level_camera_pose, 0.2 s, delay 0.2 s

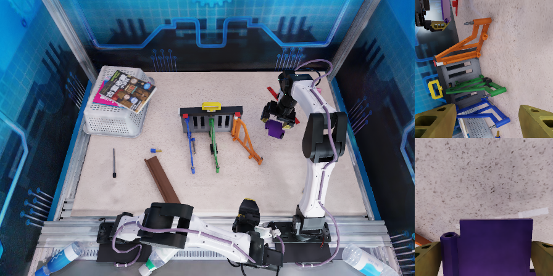R 266 885 568, -14 99 -1, 95 13 -27, 71. L 119 855 220, 13 40 91, -15 91 -38, 51. Camera 970, -1 87 49, 100 1 0
R567721392486599499595513473071 L530714305513540591485591462051

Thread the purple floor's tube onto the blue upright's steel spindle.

R557709355480593470577496436058 L530712306514540591486591462051
